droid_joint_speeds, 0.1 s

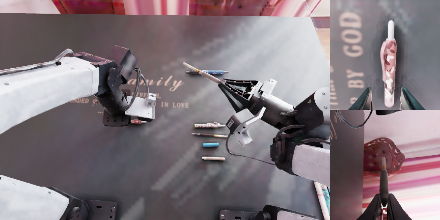R joints -9 85 16 68 -67 -82, 304 -124 175, 54 84 -1, 13 -7 99, 9. L joints -18 97 56 -48 -1 69, 266 146 27, 1 0 -100, -100 -6 -1, 29. Camera 59 -11 557, 41 6 -91, 7 -100 -3

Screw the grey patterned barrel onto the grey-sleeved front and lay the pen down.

[0.00, 0.00, 0.00, 0.00, 0.00, 0.00, 1.00, 0.00, 0.06, -0.05, 0.11, 0.00, 0.00, 0.69]
